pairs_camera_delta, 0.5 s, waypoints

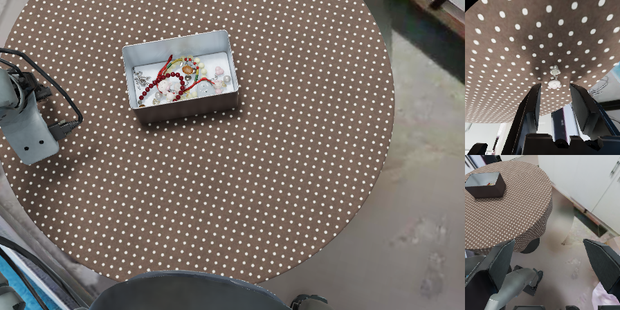R 288 124 511, -23 -63 74, 97 -18 15, 82. L -294 -80 743, -14 -5 99, -91 39 -11, 33. Camera 718, 0 -25 -97

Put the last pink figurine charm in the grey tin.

R: position x=+0 y=+0 z=+0 | L: position x=-2 y=-1 z=+8 rotation rx=+0.7 ry=-0.3 rz=+0.0 grip=-1
